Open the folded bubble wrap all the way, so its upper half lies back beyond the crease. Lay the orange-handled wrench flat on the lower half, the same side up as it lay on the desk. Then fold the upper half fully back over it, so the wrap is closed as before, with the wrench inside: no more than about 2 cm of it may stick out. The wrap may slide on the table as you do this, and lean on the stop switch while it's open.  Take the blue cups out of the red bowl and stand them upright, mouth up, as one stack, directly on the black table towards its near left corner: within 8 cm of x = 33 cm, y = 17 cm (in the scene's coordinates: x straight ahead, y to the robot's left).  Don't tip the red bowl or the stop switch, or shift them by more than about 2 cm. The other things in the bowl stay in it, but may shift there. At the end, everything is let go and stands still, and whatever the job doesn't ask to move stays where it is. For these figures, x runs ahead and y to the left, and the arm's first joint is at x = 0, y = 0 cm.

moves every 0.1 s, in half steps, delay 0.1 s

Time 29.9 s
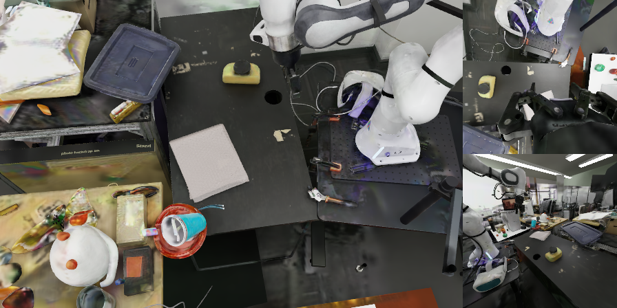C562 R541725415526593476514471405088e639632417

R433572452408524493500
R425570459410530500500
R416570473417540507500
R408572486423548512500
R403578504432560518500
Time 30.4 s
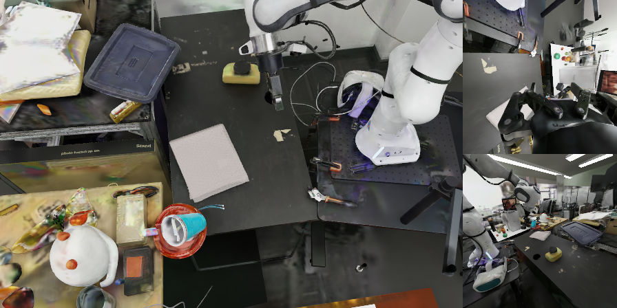C562 R529739406515563424496423436088e615632423

R402584520439568521500
R407594538449576521500
R410602553459582521500
R419612569471588518500
R425620579480592514500
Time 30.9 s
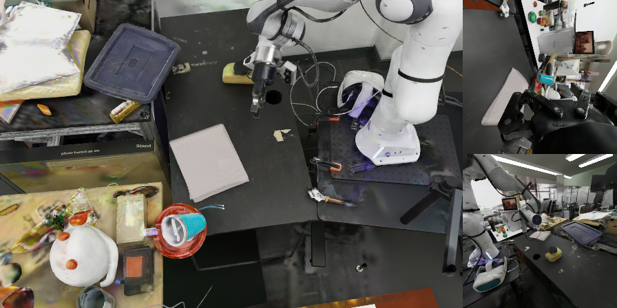C562 R511755412467532411485405472088e593638428

R441628590491594508500
R451634597499594506500
R469640602509594499500
R481646606514592493500
R486626571511564492500
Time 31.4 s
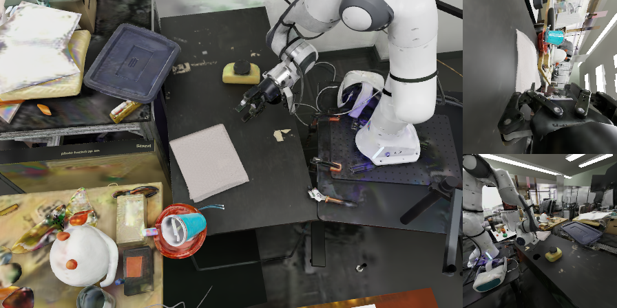C562 R500781430420529448474404486088e578648432

R483602536508536494500
R484562516506516498500
R484532511504508499500
R485510513504504502500
R489500512
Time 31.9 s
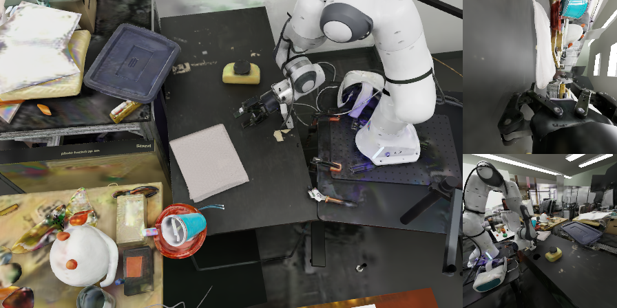C562 R500794433415533460469406488088e570655433

R491498511
R494498509
R496500508
R498500504
hold
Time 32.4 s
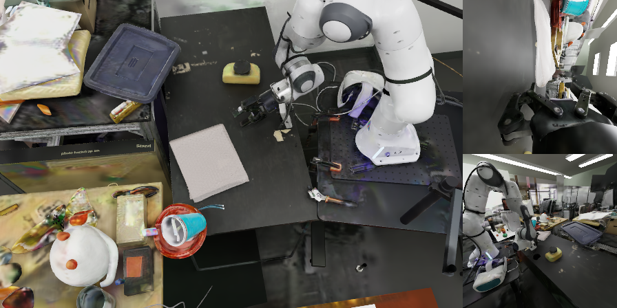C562 R499793435414533462470405487088e569655433

hold
hold
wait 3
R481510494496500505500
R464518486495500511500
R456522482494500512500
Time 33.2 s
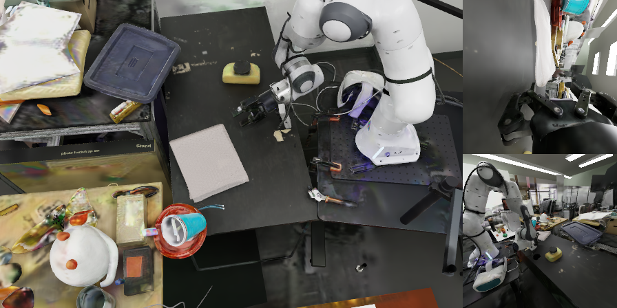C562 R497794434413532462471405487088e568657434

R459526482494498512500
R466522487496498508500
R472516491497500507500
R475508493
R477502492
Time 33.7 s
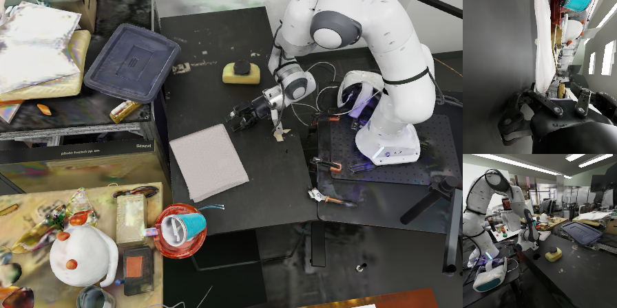C562 R490797431412528461475404489088e564662434

R475504488
R471506486
R467506484
R465508481
R464508479
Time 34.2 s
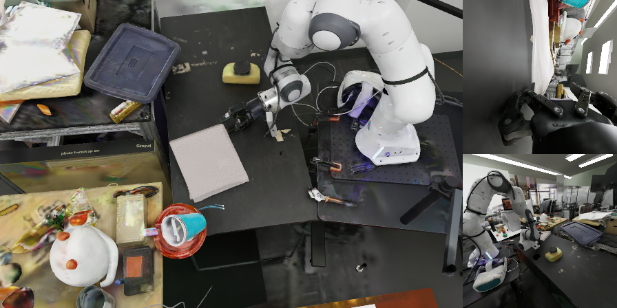C562 R485796430411526462477403490088e563663433

R465508478
R476508483
R486510487
R494510492
R498510494
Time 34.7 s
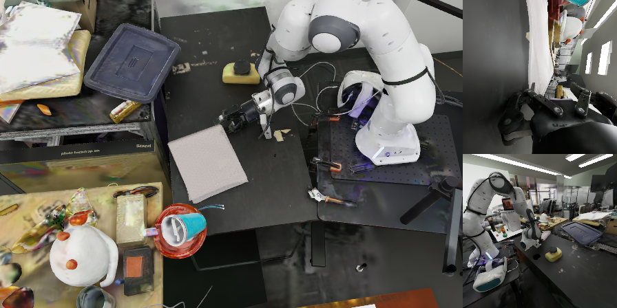C562 R480796428411525462477403489088e562664432

R499510496
R499510496
R501504494
R502498496497498499500
R506496498497498499478
R508494502497498502478
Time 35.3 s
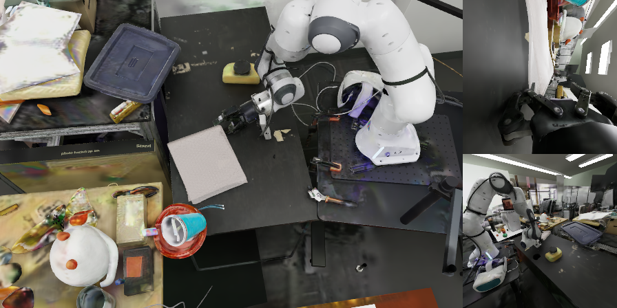C562 R480796427411525461477403490084e562664432

R509492503498498504460
R509488503496498505466
R509484503496498508460
R509480503496498508460
R512478504494498509460
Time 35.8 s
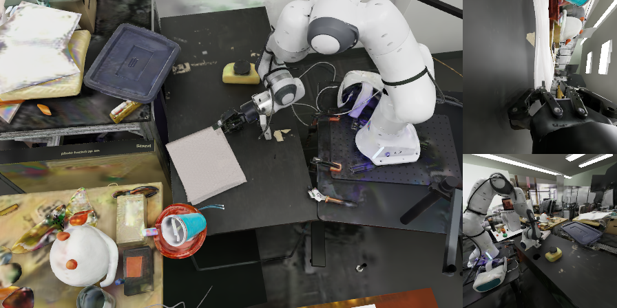C562 R480797427411525461477403490032e561664432

R513478505495498511468
R512478504496498508478
R514480503497498507489
R517486503498498504492
R517488503499498503492
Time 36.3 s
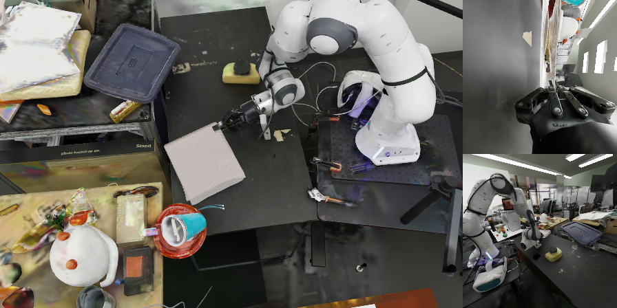C562 R480795427410521461480402492008e561665432

R518490505499498503493
R518492505
R517494503
R513494501
R508496497
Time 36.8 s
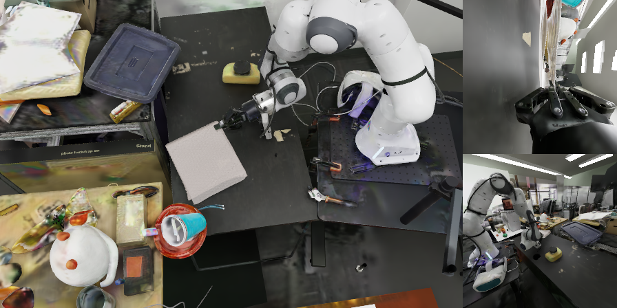C562 R481795428410520461482402493007e561665433

R503496498
R502498496
R499498496
hold
hold
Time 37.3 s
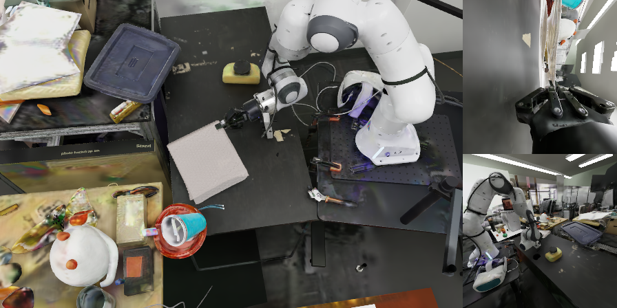C562 R482794428410520460482402492006e562664433

hold
R493498497492502496494
R488492494484506494494
R493490500466514490494
R496490505450522484494
R503490518430532480494
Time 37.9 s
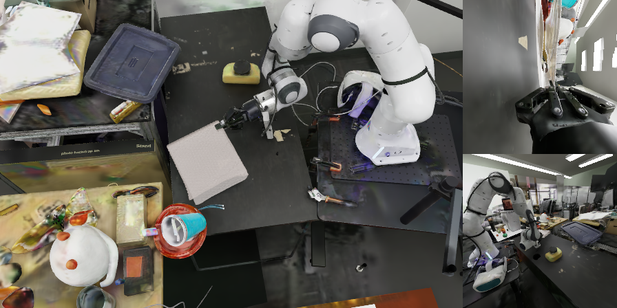C562 R482793427410519460478403503006e563664434

R507490527419538478494
R509486538408544476494
R509484545402546475495
R511482548401548476495
R510480549399548478495
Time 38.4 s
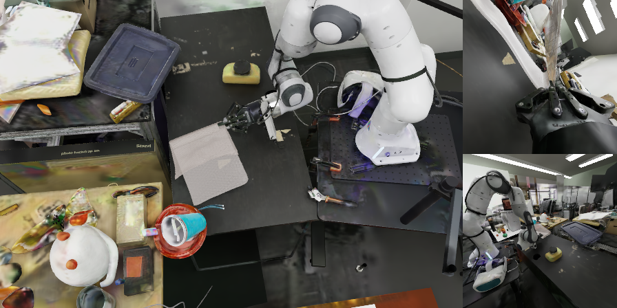C562 R485792430406517470469420551005e565663439

R510480549397546481495
R508478550397546484495
R508480553396546487495
R510482556394548488495
R513486557394548491495
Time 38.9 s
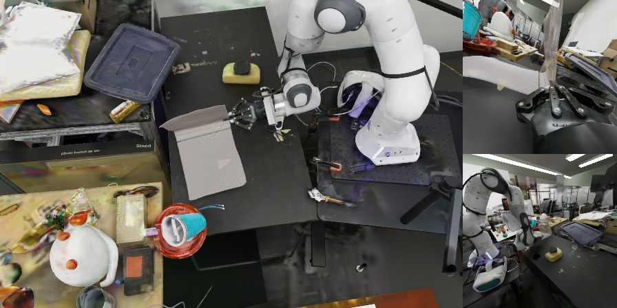C562 R489792437403516484480471593005e569662445

R516488557394548495495e534498552
R517492556394548498495e537502557
R518494558394548498495
R518498558398548500495
R517502552402546502495
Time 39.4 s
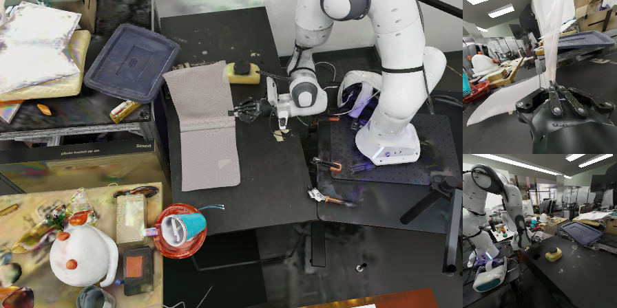C562 R494792445402517500507539592005e575661454

R513504547406544505495e537510553
R512506542409540505495e539514556
R504508541419536505495
R499510540426530505495
R493510532437526505495
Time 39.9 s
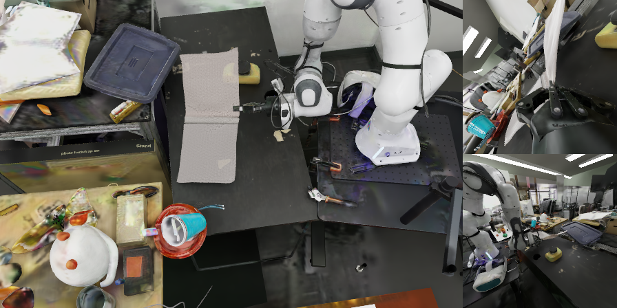C562 R499793450403521510523579558005e581662462

R488508525446520506495e524522542
R486504519455518502495e526512533
R489502520459518497495
R488500521472514498495
R485496520480512499495
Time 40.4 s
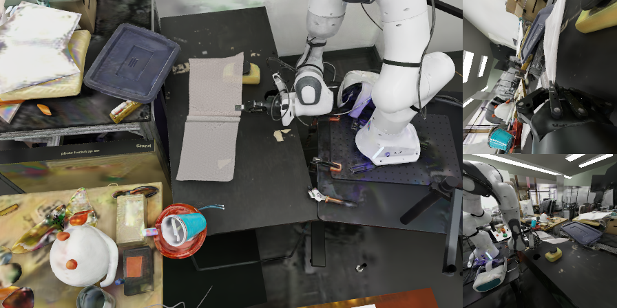C562 R500795451404526510528589536005e585662466

R480492521487510502540
R479490522491510504540
R477488523492510506540
R477488523493510505540
R480490521495510503539
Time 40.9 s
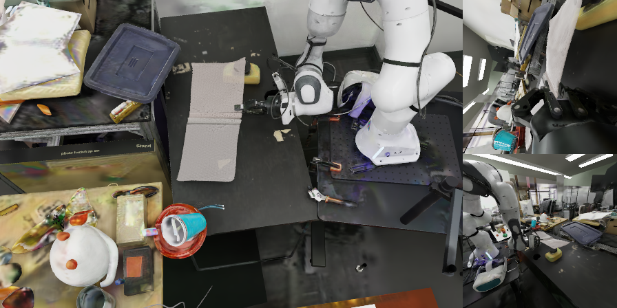C562 R499795452404527511529591531037e586662466

R487494514497506502529
R496498508498504501519
R501500504498502501509
hold
hold
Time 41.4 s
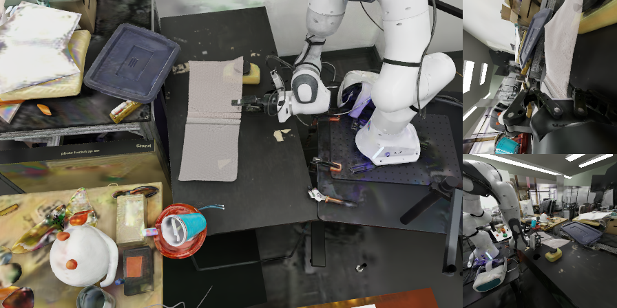C562 R498794454404526513529591528066e586662466

hold
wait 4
R527498493500496493500
R555494491503494486500
R568472479508486480500
R573446471517478479500
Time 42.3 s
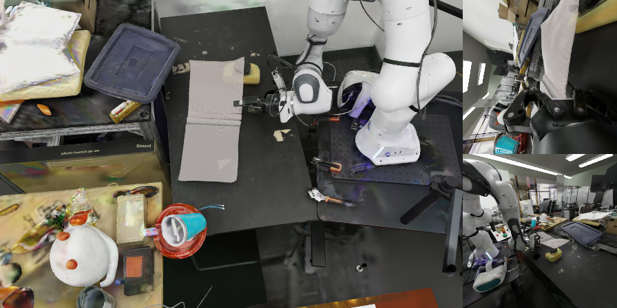C562 R502795453406531513533590528066e589658463

R558406455527466479500e569366362
R545376439537458479500
R533396453530466484500
R528424471520478491500
R525458487511488495500
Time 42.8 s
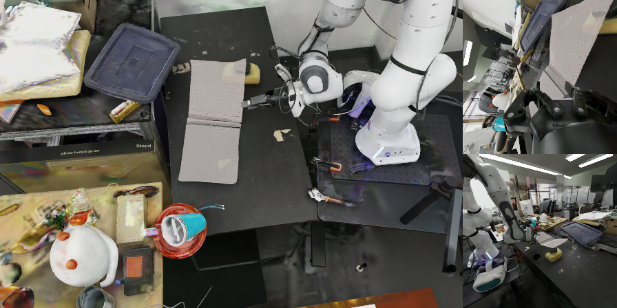C562 R508781445408540502536581547066e596643447

R519482492505492497500
R510494490502494499500
R503496491502494499500
R500496493
R499494496
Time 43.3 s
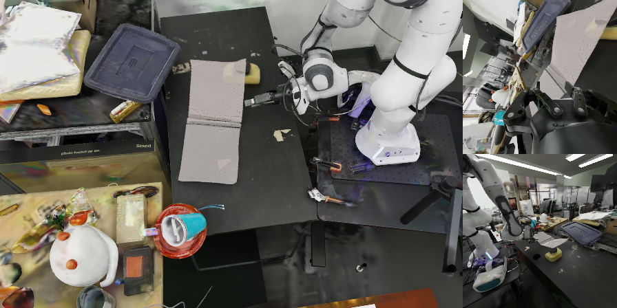C562 R510780444409541501536579549066e599639440

R499494498
R500496500
hold
hold
hold
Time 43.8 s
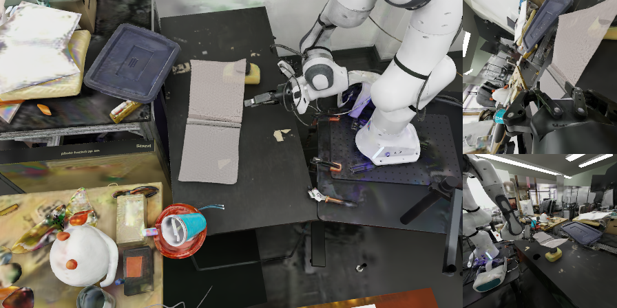C562 R510779444409541500535579550066e600638439

hold
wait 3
R498500494500498500500e498502501
R496500481502492499500e497500499
R494500460504482499500e495500493
R493500434509470499500e494498487
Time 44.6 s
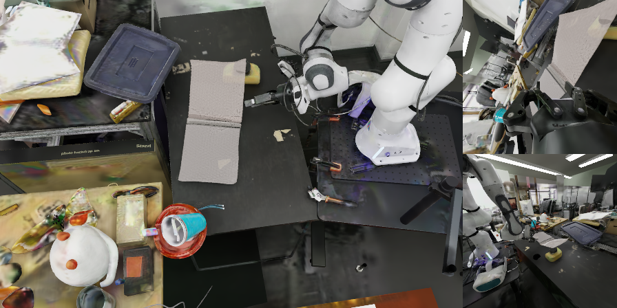C562 R510779442409541497534579552066e599638438

R495500409514458500500e492498481
R501500390519446499500e492496474
R509498372524436500500e492494467
R520500360528428502500e493492461
R530500350533420506500e495492457
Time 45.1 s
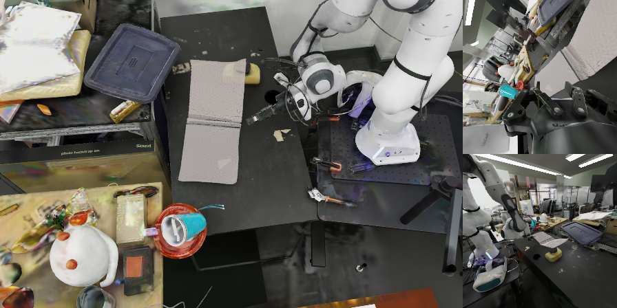C562 R511779420415543469513573567066e598638434

R546502342536412509500e495492455
R562504340538406513500e499490452
R580506345539400514500e503490449
R594510352540394519500e507490447
R609512363539390521500e511490446
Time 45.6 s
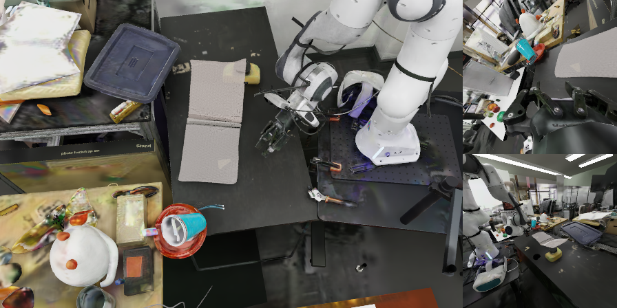C562 R524781389445550433463557573066e597636426

R619512376540386526500e515490448
R626514393538384530500e521490449
R629514413536382531500e525490451
R629516430533380533500e527490452
R624516448530380536500e530490455
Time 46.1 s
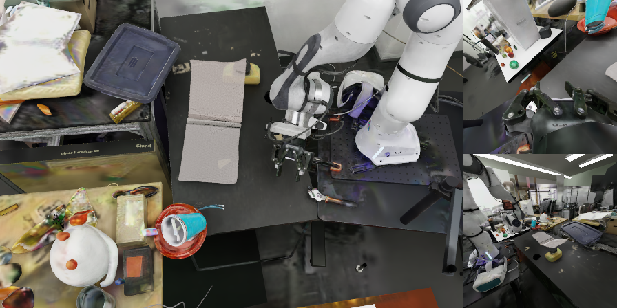C562 R548784368495563423412534534066e599635416

R616516463526380538500e530490459
R606514477522382538500e534492464
R594512488519384538500e534492469
R582510499515386536500e535492473
R568510504514390534500e533494477
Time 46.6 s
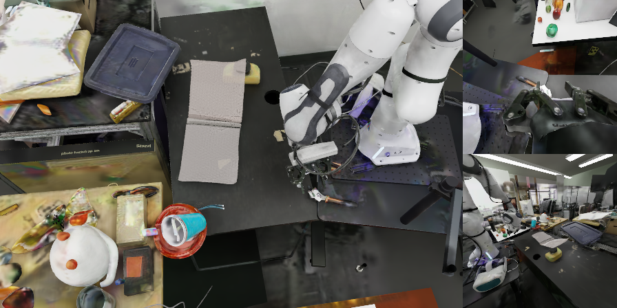C562 R567787363532578446407514465066e605633409

R558508506510394532500e532494480
R548506506509400530500e530494484
R539504504507406527500e530496487
R531504503504414524500e528496491
R524502503502424520500e523496494
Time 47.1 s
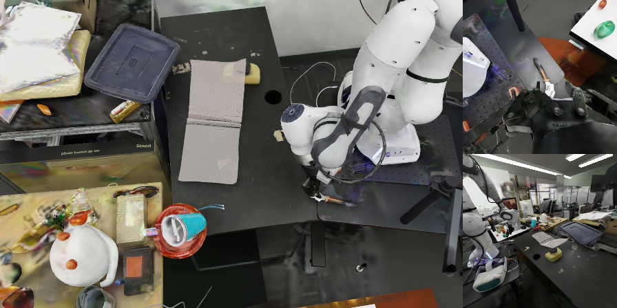C562 R575787363541588475439505421066e610632406

R518502505500434517500e519498496
R513502505499444513500e514498500
R512502506500456510500e510498500
R509504506497468507500e506500501
R507504507497478502500e503500501
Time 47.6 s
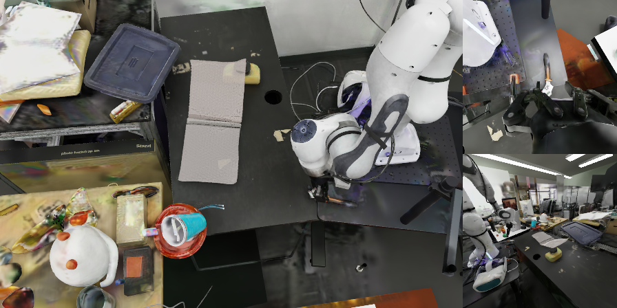C562 R577787363537593492472503404066e614632405

R507504507497486499500
R506506508497490499500
R507506507496492498500
R507506507496492498500
R506504505
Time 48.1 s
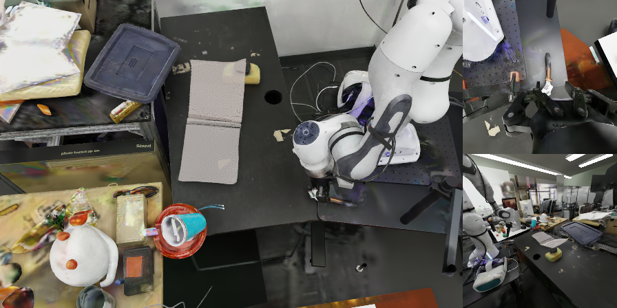C562 R577787363537593493477502403066e614632405

R502504503
hold
hold
hold
R502502496
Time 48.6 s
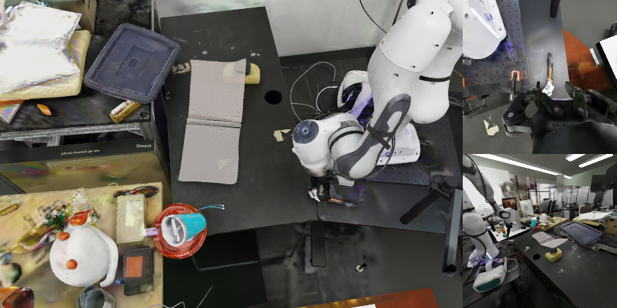C562 R577787365537593493478502402066e614632405

R504502495
R504502495
R502502496
hold
hold
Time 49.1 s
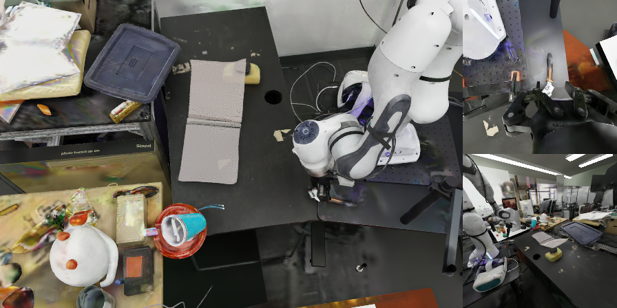C562 R578787364537593493478502402066e614632405

hold
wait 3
R508520494
R516542491
R528562491498498501500
R536574489
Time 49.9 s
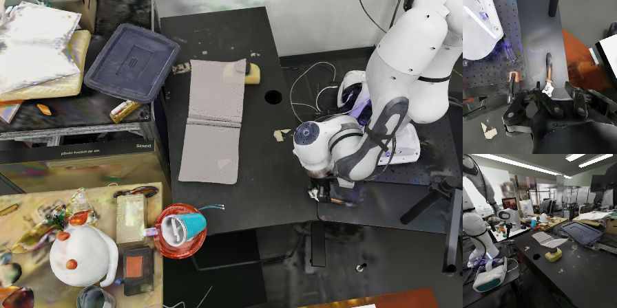C562 R578791363536593492477501403066e609633404

R538576491
R538574491
R529558492499498498482
R524546493499498498482
R515528494500498500486
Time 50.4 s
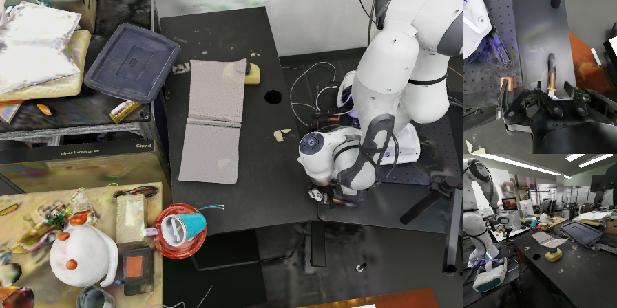C562 R584803363537593492477500403052e597637399

R507514493
R502504492
R500500490
R499498491
R500498490
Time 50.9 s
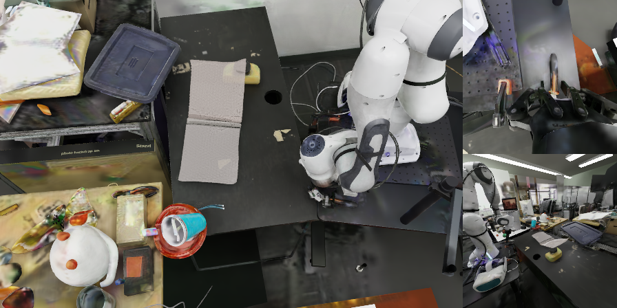C562 R585805363537593492478500403048e594639398

R500498493500498500460
R499500496500500500460
R498500501500500500460
R498500504500502500466
R498500504500500500477
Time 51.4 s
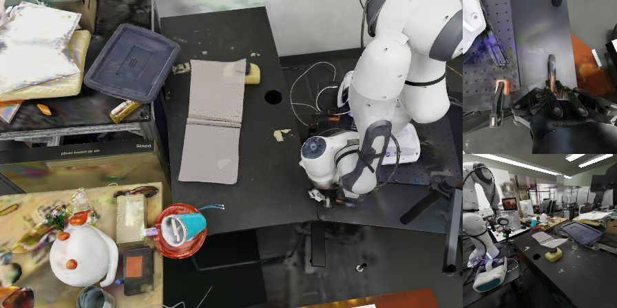C562 R585805361537593492479500402022e594638398

R498500504500500500480
R498500504500500500480
R498500504500500500480
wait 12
R487468506
R474438508
R462410512
R455390516
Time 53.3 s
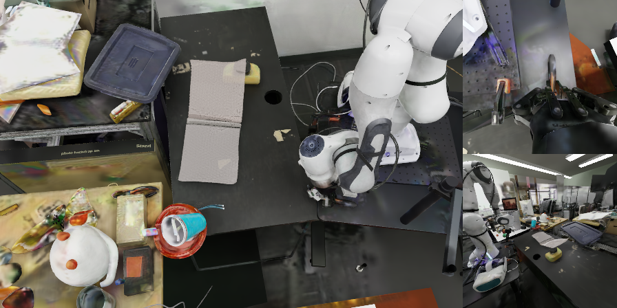C562 R583801361538592491477499403020e598637400

R439388535503494501490
R427392553504494502490
R398412581506492501490
R375430601506490501490
R357448614506488498490
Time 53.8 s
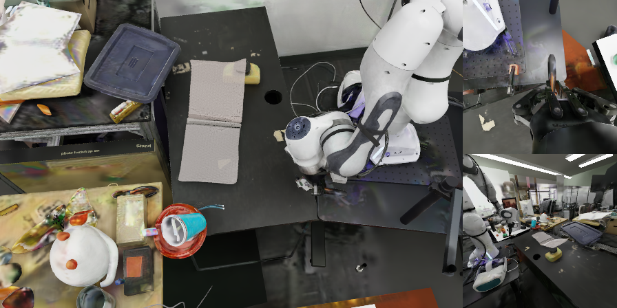C562 R567784368536593491481498402020e610632407

R349458619505486497490
R341474622504484495490
R334488622504482495490
R341502615504482492490
R351512608504482492490
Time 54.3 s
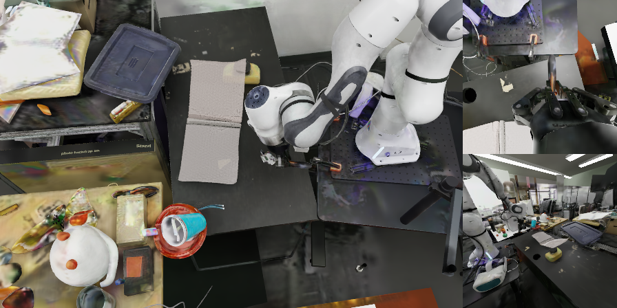C562 R537778389534594494489498401020e601634412

R355520603504482492490
R357524602504482492490
R353528607504482492490
R348532611504482492490
R346534614504482492490
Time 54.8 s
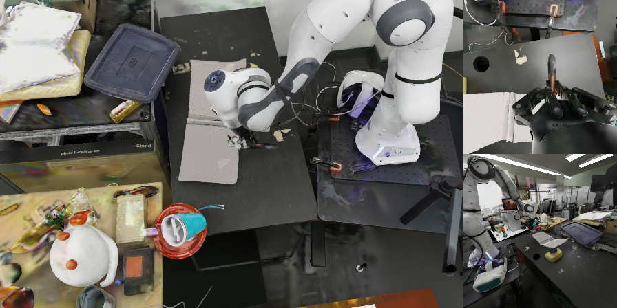C562 R511781406535594498498498400020e581644416

R342536617504482492490
R340538616504482492490
R338538617503482493490
R385530587504488495490
R431520558504492495490
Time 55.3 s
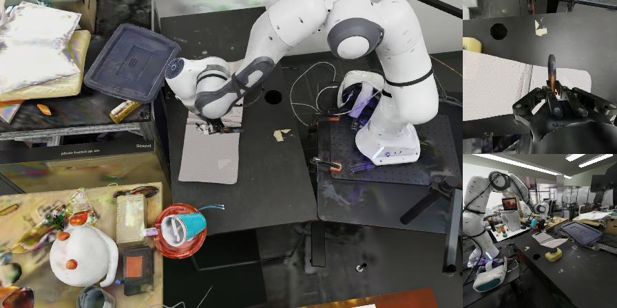C562 R483787424535594501507498400020e564658420

R470510533505494494490
R490498521505496494490
R496492519505496494490
R501490519505496494490
R500494514
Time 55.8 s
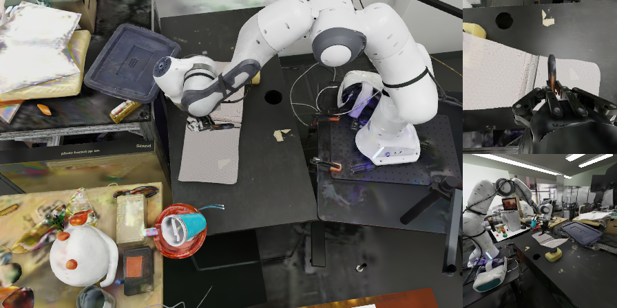C562 R479788427537593502509499400020e559665422

R501500509
R501504504
R502504503
hold
hold
